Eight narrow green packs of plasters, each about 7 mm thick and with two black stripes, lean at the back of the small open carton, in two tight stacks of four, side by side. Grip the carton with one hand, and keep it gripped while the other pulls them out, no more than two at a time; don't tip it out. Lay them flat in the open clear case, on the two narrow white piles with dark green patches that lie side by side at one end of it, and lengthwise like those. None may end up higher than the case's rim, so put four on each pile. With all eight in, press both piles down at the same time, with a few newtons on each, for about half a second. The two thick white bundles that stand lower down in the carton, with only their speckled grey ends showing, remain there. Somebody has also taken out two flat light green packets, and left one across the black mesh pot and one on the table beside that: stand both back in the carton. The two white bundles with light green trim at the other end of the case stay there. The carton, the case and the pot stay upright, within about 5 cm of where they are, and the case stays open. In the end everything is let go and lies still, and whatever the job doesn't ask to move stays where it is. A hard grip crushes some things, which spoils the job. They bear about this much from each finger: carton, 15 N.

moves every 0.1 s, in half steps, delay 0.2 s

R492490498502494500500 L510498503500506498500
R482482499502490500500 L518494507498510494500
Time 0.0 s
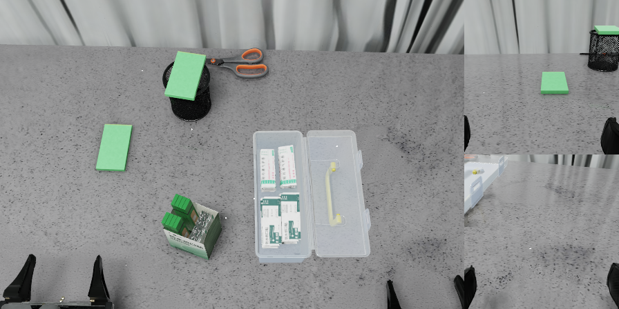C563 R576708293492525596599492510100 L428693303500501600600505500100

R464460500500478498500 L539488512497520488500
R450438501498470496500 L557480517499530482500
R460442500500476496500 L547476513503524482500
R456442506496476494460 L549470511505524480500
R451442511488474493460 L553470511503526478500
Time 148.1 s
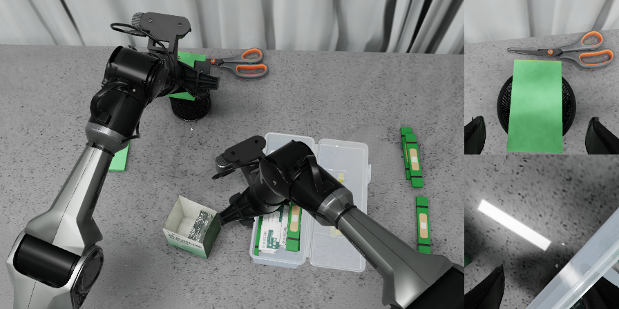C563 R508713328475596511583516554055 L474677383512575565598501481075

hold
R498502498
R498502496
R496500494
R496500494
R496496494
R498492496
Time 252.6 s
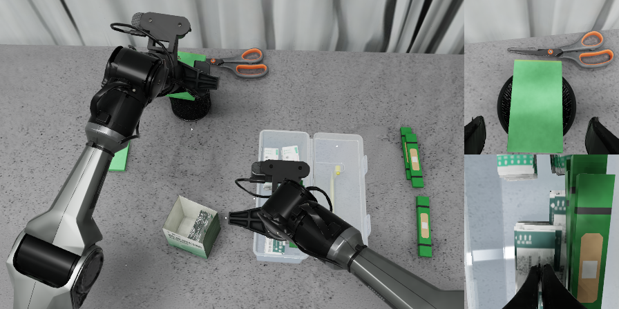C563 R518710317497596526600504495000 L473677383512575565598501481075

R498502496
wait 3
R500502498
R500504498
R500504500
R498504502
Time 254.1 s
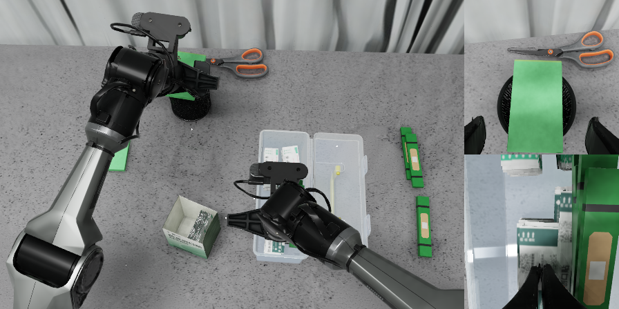C563 R517711317496597525600505496000 L473677383512575565598501481075

R497500516
R499500516
R499500516
R499500516
R499500516
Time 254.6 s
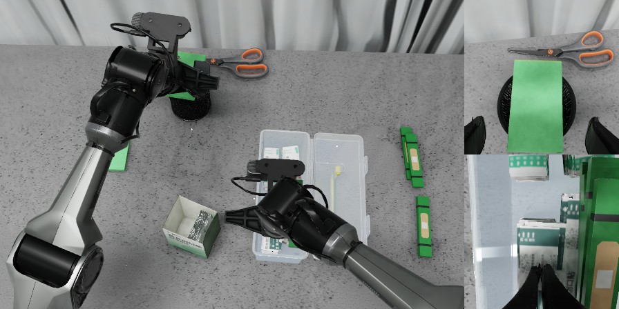C563 R516711318496597525600505497000 L473677383512575565598501481075

R501500516
R501500516
R501500514
R503502510
R503500510
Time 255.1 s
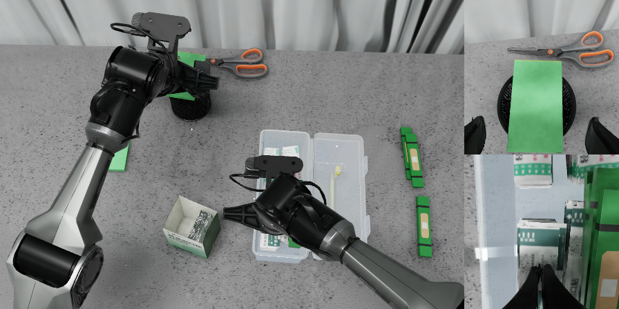C563 R516711319496597525600505497000 L473677383512575565598501481075

R503500510
R503500510
R504502508
R504502504
R502500504
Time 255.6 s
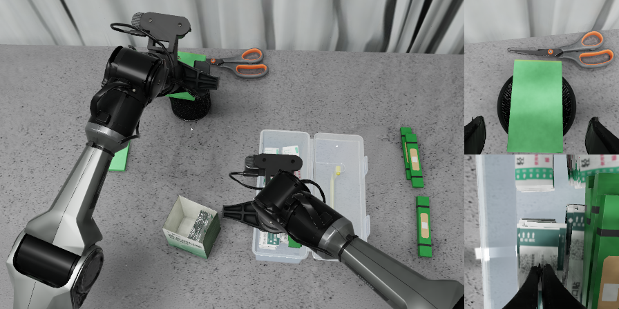C563 R516711320496597525600505496000 L473677383512575565598501481075

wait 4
R502496500
R502492500
R502484500
R500476498502500500500
R500462496508500500500
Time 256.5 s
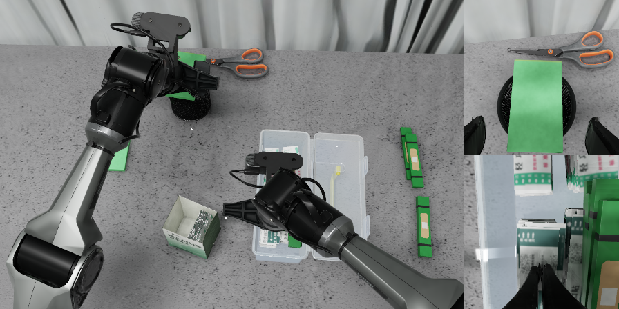C563 R516711321496597525600505496000 L473677383512575565598501481075

R500450496514500499500
R502428496526500499500
R504410494534500500500
R526408493534502500534
R550416493528502500534
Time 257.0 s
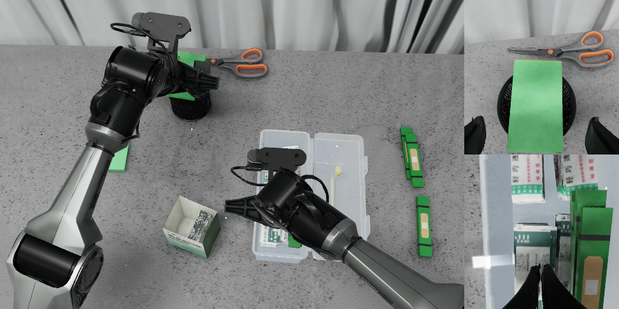C563 R517703322498594534600503496000 L473677383512575565598501481075

R572438490518502497524
R584454491512502497505
R584466495508500496500
R584470495506500496500
R582472496506498496500
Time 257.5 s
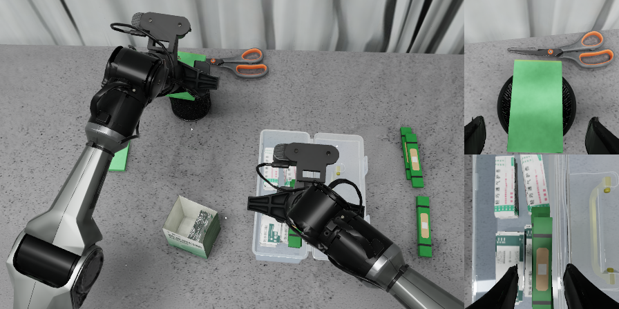C563 R530691321499589545600504494033 L473677383512575565598501481075

R576476494
R576488494500500498500
R578500494496500498500
R572508494494500498500
R570518492490498501500
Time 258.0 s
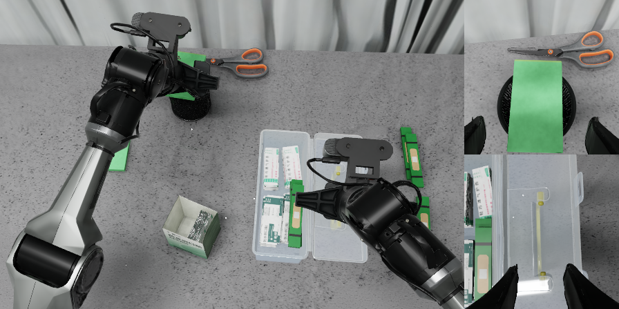C563 R547687320502589546600502492033 L473677383512575565598501481075

R568526494488498503500
R564528495488498503500
R564530497488500503500
R564532501490500505500
R562530501490500505500
